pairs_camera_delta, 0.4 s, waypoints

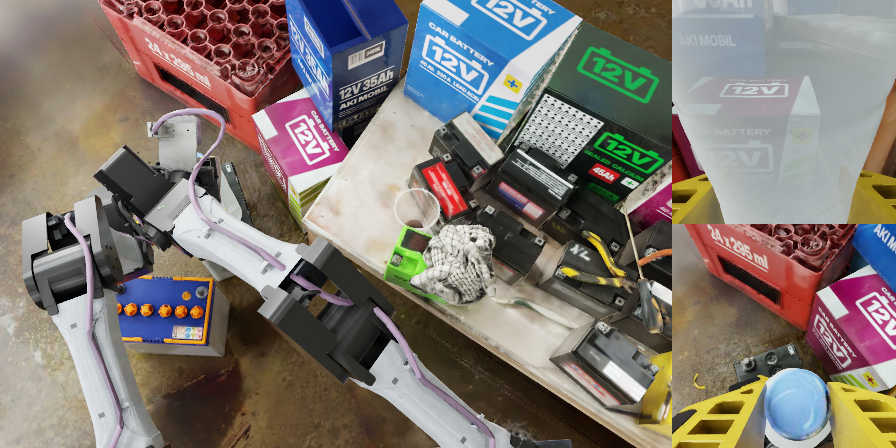R -223 -96 877, 0 -49 87, 100 -3 -1, 30. L -224 -44 1015, 86 -44 28, 51 80 -32, 55. Camera 892, 0 -35 -94

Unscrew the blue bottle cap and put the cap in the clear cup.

R: position x=+0 y=+2 z=-1 rotation rx=+0.5 ry=-3.6 rz=-9.9 grip=-11 | L: position x=-2 y=+0 z=-1 rotation rx=+0.1 ry=-0.2 rz=-0.3 grip=-8
